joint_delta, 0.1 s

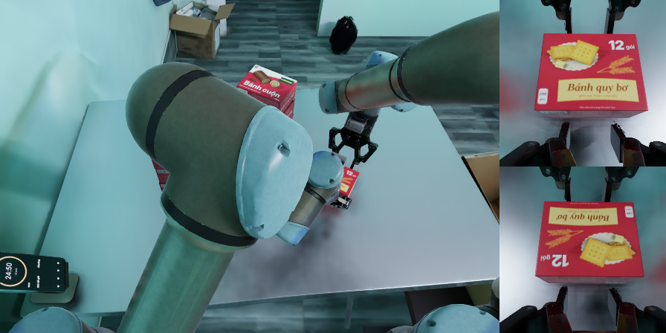R joints -81 -129 -98 -62 105 38, 546 -272 38, -36 22 -91, 51 86 1, 48. L joints -130 -131 -113 -1 94 -188, 427 -202 35, 36 -21 -91, -51 -86 0, 48. Camera -111 8 884, 61 -1 -79, 0 -100 0

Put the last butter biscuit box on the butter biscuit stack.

R504503486510501504501 L501494514494500501499
